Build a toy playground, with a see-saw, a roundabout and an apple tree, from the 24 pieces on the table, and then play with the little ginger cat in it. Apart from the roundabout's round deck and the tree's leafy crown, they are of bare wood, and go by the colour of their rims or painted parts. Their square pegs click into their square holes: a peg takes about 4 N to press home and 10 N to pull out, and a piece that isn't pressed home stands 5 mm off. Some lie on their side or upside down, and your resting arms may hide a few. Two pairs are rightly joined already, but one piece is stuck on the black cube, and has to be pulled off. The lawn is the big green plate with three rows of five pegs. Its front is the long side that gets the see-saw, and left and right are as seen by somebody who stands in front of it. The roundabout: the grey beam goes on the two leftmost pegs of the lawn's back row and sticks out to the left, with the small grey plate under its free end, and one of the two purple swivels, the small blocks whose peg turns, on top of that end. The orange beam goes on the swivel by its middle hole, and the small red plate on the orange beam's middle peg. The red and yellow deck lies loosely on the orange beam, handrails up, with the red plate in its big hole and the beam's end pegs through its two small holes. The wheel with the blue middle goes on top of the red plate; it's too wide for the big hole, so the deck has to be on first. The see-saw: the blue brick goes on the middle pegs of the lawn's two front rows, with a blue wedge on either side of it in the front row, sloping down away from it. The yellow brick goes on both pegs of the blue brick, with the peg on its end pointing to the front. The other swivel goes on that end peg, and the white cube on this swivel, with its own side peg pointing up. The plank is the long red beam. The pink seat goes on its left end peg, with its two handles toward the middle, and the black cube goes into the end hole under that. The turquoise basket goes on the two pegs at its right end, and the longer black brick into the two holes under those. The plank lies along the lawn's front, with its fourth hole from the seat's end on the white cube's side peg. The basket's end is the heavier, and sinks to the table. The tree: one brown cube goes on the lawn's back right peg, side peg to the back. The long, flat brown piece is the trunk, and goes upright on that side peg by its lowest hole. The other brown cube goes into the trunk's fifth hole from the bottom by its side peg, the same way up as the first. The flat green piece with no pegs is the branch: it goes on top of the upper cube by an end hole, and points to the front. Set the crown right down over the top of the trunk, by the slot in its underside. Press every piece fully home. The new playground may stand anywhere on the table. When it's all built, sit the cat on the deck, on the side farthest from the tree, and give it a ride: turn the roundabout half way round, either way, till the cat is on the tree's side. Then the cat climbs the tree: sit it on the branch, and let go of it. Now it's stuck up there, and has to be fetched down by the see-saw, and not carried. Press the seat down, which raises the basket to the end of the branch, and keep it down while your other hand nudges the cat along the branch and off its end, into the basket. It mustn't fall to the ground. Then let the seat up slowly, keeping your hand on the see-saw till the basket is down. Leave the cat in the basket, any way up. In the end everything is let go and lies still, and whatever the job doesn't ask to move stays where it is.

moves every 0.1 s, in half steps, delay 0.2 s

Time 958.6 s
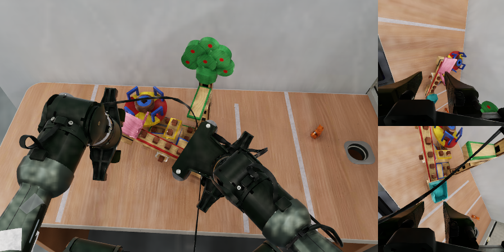C555 R521641326497588548559462572039 L464630335498589546505454589050

R520488531501538516500 L459546484504478494500
R526486537503544516500 L467554486504482496500
R528488537503546516500 L477554489504488496500
R530488538503548516500 L490532497504494498500
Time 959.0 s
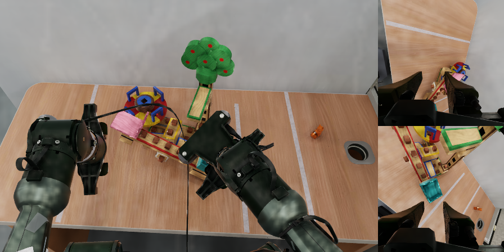C555 R525641330502588548574467558039 L456638332494589546492454588050

R536488540503548516500 L498512502
R538488542505546514500 L502498506
R540488542505546514500 L502496506
R542490542507546514500 L502498504
